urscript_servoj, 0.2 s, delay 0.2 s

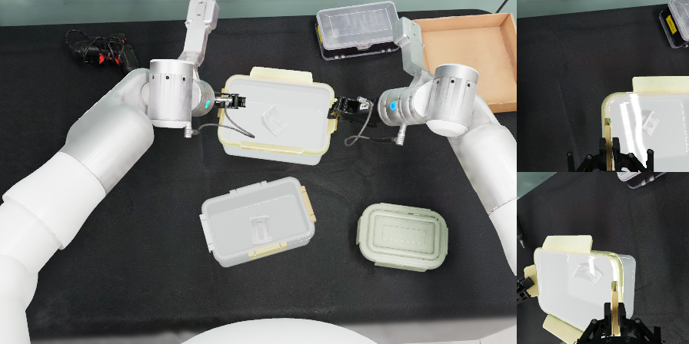R joints 58 31 -52 -60 122 53 -36, 599 -140 103, 35 50 -79, -10 -82 -56, 8. L joints -77 15 86 -52 -117 43 34, 632 59 102, 43 -23 -87, -17 -97 17, 7. Camera 107 14 1055, 38 -1 -93, -4 -100 0
servoj([1.0094, 0.5452, -0.9081, -1.0452, 2.1335, 0.9165, -0.6287]) # right
rq_move(226) # right
servoj([-1.3477, 0.2640, 1.5082, -0.9150, -2.0344, 0.7568, 0.5856]) # left
rq_move(228) # left

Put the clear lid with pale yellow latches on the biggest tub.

servoj([1.0855, 0.4955, -0.9768, -0.9006, 2.1917, 0.9706, -0.6226]) # right
rq_move(255) # right
servoj([-1.3718, 0.1732, 1.5167, -0.7446, -2.0477, 0.8504, 0.5453]) # left
rq_move(255) # left
